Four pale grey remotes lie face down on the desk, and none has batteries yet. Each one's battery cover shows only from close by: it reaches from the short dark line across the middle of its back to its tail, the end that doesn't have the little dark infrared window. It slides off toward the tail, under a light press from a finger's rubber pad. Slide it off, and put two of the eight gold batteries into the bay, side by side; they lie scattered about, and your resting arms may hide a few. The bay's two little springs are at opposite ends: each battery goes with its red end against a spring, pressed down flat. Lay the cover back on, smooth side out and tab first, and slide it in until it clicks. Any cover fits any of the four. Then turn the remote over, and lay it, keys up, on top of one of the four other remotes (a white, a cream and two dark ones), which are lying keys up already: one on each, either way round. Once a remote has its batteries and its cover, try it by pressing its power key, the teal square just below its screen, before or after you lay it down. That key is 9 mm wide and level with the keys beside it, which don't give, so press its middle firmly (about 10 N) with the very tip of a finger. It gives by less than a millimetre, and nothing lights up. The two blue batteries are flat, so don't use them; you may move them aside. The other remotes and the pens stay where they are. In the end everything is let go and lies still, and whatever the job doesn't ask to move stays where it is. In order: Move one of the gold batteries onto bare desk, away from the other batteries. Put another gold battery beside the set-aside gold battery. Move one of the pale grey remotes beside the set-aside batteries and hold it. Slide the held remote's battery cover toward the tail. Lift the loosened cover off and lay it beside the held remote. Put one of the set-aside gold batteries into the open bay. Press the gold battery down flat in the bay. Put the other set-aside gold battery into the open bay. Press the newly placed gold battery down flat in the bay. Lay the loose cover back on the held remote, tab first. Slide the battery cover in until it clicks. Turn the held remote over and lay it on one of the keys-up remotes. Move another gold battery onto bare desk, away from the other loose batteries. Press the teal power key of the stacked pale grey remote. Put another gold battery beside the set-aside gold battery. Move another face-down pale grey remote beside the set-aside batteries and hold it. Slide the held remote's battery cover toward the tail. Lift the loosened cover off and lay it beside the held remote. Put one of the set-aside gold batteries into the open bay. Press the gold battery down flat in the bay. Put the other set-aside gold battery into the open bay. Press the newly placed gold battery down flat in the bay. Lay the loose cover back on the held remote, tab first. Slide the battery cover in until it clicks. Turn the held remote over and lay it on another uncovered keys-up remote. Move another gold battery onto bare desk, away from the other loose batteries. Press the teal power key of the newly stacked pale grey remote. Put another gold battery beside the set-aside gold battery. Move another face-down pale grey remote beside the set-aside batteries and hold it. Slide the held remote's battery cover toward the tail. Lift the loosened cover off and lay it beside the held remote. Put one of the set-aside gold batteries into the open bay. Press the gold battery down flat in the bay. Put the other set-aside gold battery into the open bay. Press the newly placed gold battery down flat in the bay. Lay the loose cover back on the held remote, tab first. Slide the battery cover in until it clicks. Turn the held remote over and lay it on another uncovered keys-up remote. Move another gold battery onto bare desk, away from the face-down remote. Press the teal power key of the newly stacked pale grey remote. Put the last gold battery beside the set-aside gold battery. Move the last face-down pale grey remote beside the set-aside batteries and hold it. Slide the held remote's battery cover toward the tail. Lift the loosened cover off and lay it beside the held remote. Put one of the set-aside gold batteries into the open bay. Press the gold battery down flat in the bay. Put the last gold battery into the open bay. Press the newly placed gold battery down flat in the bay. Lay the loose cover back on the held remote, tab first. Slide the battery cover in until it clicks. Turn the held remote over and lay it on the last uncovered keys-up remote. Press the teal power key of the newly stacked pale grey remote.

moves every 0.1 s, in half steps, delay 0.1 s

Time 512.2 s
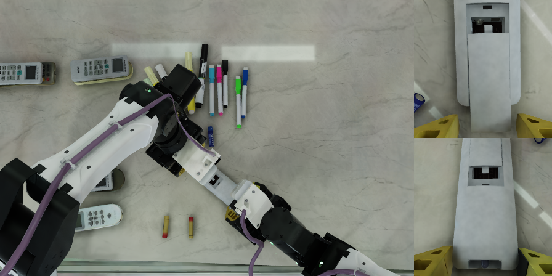C579 R514710261442567547563500577044 L490708281529593476437500423040

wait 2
L498498499501500502482
L498498501501498502482
L501470504504498499490
L504442509505498497500
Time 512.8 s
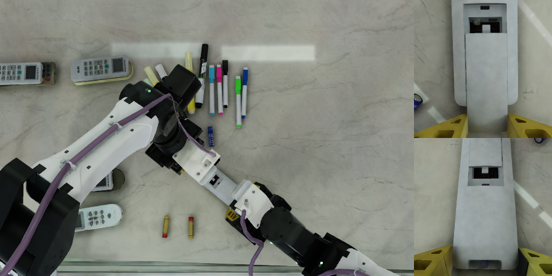C579 R514710261442567547563500577044 L490708281528593476437499422025

L503430510507500496500
L500426506507500496500
L483442484502500499507
L473460468497500503500
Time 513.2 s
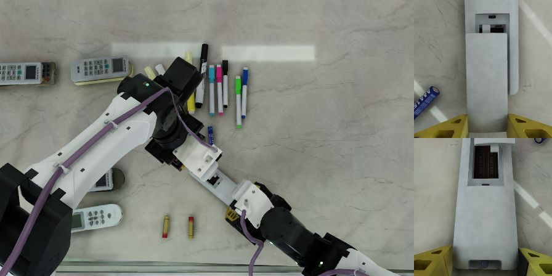C579 R514710261442567547563500577044 L490702282529593476437500422025

L470472462502500499500
L468482463507500496500
L460488450507500496500
L458490451511500495500
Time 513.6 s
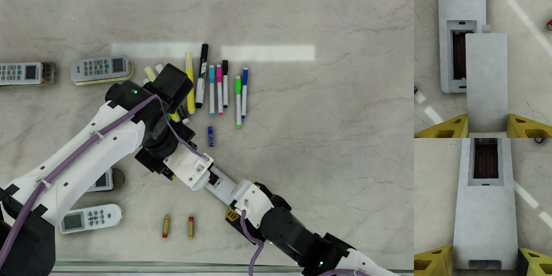C579 R514710261442567547563500577044 L486699276528593474438497422025

L465496460513500493500
L474502470514500492500
L487526491513500493500
L496550499509502496500
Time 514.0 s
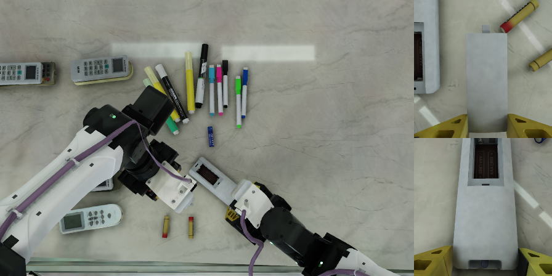C579 R514710261442567547563500577044 L479699267528592474438496421025

L502558508509502496500
L502560508507502496500
L502554506505502497500
L501546504506502498500
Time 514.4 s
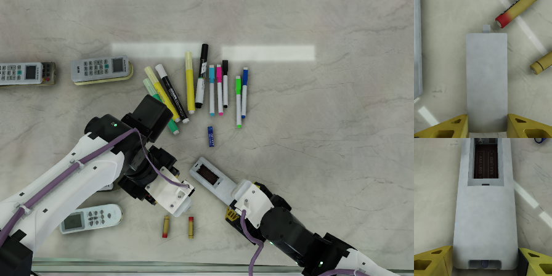C579 R514710261442567547563500577044 L478704265528592474439496421025

L502534506507502496500
L502526506507502496500
L502520506506502498500
L501518504506502498500
